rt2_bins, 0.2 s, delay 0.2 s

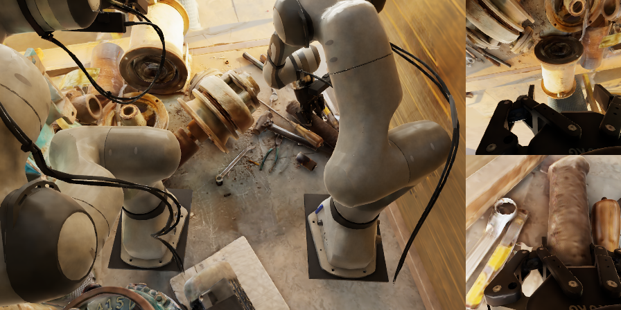R 414 -249 34, -48 -40 -78, -75 65 12, 53. L 350 313 541, 48 0 -88, 1 100 1, 88. Camera -318 0 1049, 50 5 -86, 5 -100 -3

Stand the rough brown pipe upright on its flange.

0 129 128 131 128 128 128 218 128 128 128 128 128 128 0
